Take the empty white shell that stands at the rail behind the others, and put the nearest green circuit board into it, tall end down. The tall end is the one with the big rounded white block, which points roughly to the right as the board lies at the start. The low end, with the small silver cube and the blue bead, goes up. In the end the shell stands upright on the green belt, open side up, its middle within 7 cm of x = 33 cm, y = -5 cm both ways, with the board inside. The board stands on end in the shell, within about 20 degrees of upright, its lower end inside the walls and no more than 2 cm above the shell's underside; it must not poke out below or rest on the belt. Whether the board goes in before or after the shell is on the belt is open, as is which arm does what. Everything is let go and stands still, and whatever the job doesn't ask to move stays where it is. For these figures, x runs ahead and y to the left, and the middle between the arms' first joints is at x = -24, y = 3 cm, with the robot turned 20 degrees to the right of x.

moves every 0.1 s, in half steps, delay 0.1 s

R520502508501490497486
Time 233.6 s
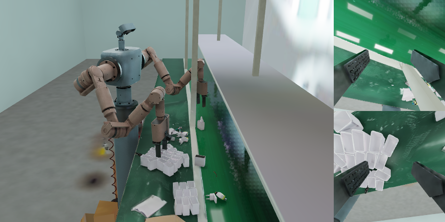C521 R495693603503600500465501406082e444660600 L568694799506600499537496407082e517662793

R541504513502478493486
R556504520504466488495
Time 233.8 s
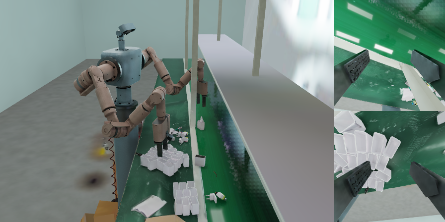C521 R497693604504600502470503405072e445659600 L568694799506600498537496407082e517662793

R563504522505458485500e503484484
R563504522507452485500e499482479
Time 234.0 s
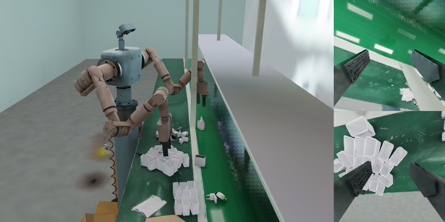C521 R504694607509599505485506401071e446658600 L568694799506600498537496407082e517662793

R560504519506448483500
R558504519506450483500
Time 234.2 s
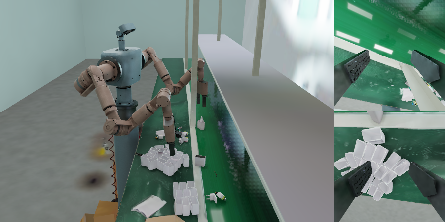C521 R511694610514599510505510401070e446656599 L568694799506600498537496407082e517662793

R556504518506450483500
R556504518508450482500
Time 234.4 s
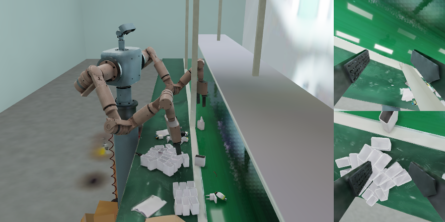C521 R517694612518597516526511404070e447655598 L568694799506600498537496407082e517662793

R553506517508450482500
R554506519506450483500
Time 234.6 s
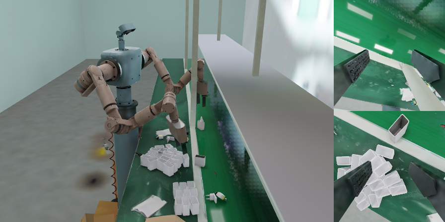C521 R523694615521595523546512412070e448654598 L568694799506600498537496407082e517662793

R556506518506450483500
R558508519508450482500
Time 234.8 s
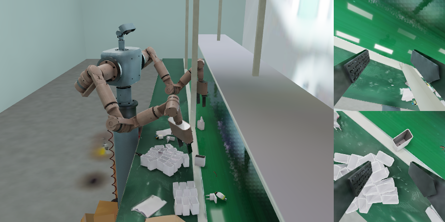C521 R529695617522593530563510423070e450651598 L568694799506600498537496407082e517662793

R561512520509450484500
R561516522507454485500
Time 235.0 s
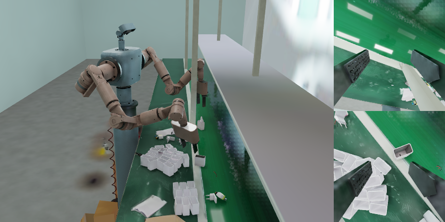C521 R535696619521590537578507438070e454648599 L568694799506600498537496407082e517662793

R561518522505458485500
R549522518505470490500
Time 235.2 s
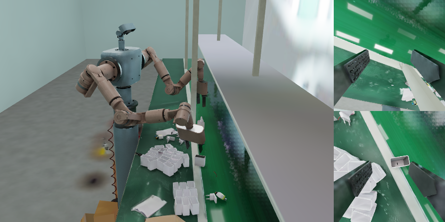C521 R541698622519588544589503454070e460642602 L568694799506600498537496407082e517662793

R540522515504480494500
R521514505501490497500
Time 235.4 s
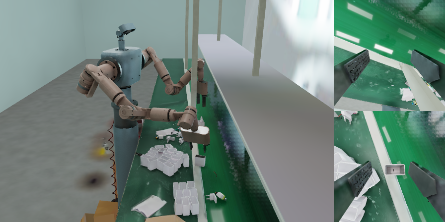C521 R546701624518586548593501464070e465636605 L568694799506600498537496407082e517662793

R506500500
R500502494
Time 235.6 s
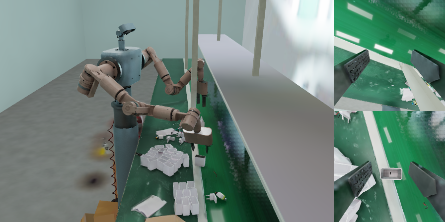C521 R549701625517586548594500466070e468632607 L568694799506600498537496407082e517662793

R500504494
R500504494
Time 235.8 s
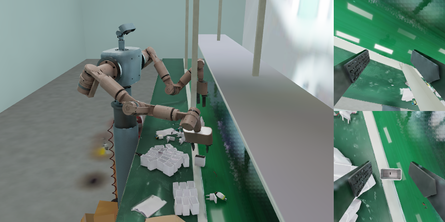C521 R549701626517586548594500466070e468632607 L568694799506600498537496407082e517662793

R498504494
R499504496
R501502496
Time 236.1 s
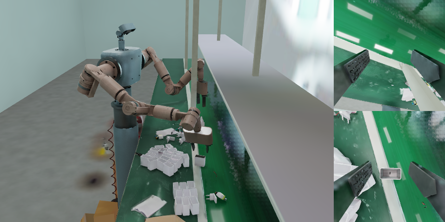C521 R549701625518586548594500466070e468632607 L568694799506600498537496407082e517662793

hold
hold
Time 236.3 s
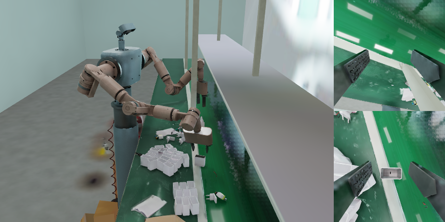C521 R548701625517586548594500466070e468632607 L568694799506600498537496407082e517662793

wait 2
R501516497
R502530495500502500500
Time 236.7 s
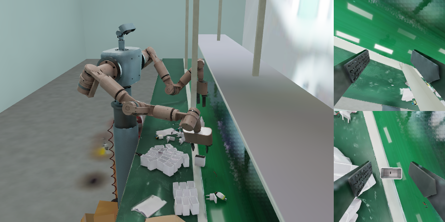C521 R549702625517586548594500466070e468632607 L568694799506600498537496407082e517662793

R501538497
R502542499500504500500
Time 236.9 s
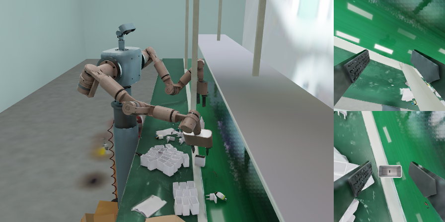C521 R549705624518586548594500465070e468632607 L568694799506600498537496407082e517662793

R500534500
R498528501
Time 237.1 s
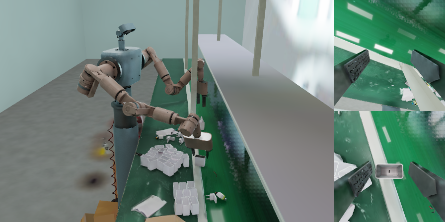C521 R549709624519586548593500464070e468633608 L568694799506600498537496407082e517662793

R498516501
hold
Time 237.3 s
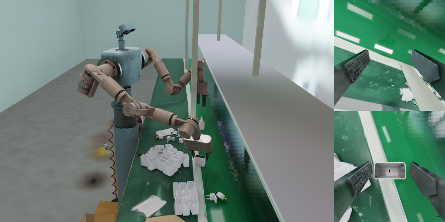C521 R549712624519586548593500464070e468634608 L568694799506600498537496407082e517662793

hold
hold
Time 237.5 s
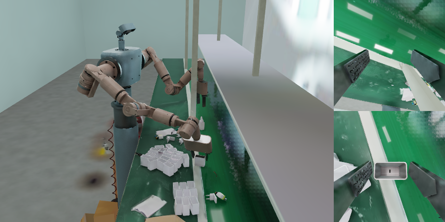C521 R549712624518586548593500464070e468634608 L568694799506600498537496407082e517662793

R500500500500500500495
R500500500500500500495
R500500500500500500493e505492502
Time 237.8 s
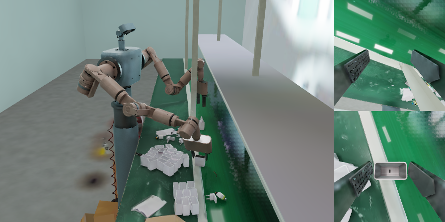C521 R549712624518586548593500464068e468634608 L568694799506600498537496407082e517662793

R502500499500500500493
R500500500500500500493
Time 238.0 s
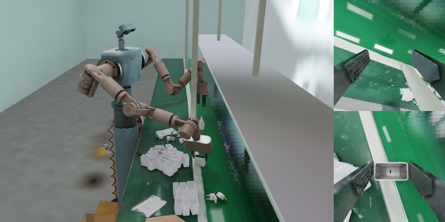C521 R548713624518586548593500464063e468634608 L568694799506600498537496407082e517662793

R501498502500500500493
R500500500500498500493
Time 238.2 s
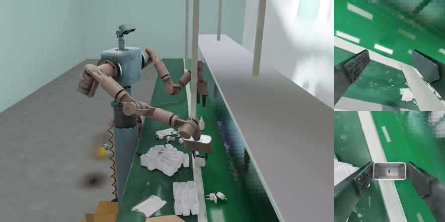C521 R549712624519586547593499464059e468633608 L568694799506600498537496407082e517662793

R500500500500500500493
R500500500500500500493
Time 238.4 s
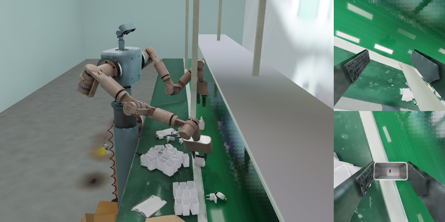C521 R549712624518586548593500464056e468633608 L568694799506600498537496407082e517662793

R502500499500498500495
R500500500501500502495
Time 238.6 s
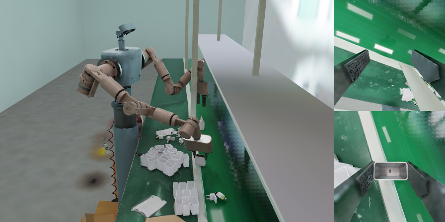C521 R549712624518586548593500464056e468632608 L568694799506600498537496407082e517662793

R501472502500500500506e492512496
R499448503e488518491
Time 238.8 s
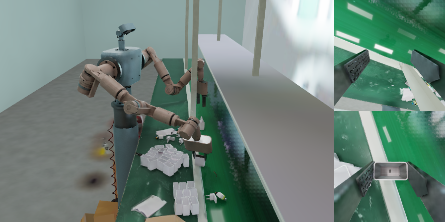C521 R549711624518586548593501464056e469632608 L568694799506600498537496407082e517662793

R507440536499510498500
R515440569500522500500
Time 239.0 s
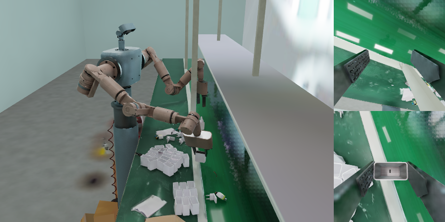C521 R550704625520586547592500461056e467635608 L568694799506600498537496407082e517662793

R514474603500528500500
R523500621499538498500
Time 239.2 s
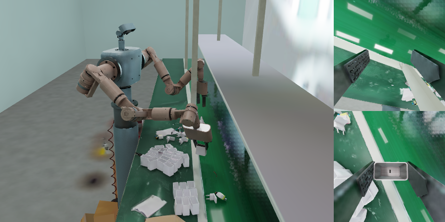C521 R551698634525586545587501451056e464642609 L568694799506600498537496407082e517662793

R522510630499542498500
R525508632497546499500
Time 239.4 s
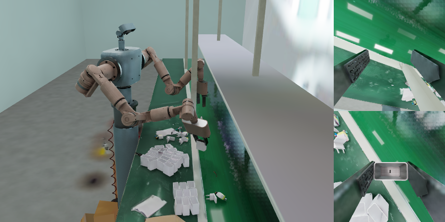C521 R553698647531586540578501437056e462651615 L568694799506600498537496407082e517662793

R526506631497550499500
R527506633499550498500
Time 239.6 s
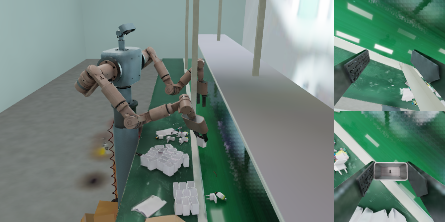C521 R555699661538587533563501423056e461656625 L568694799506600498537496407082e517662793

R525506633499548498500
R525504633497548499500
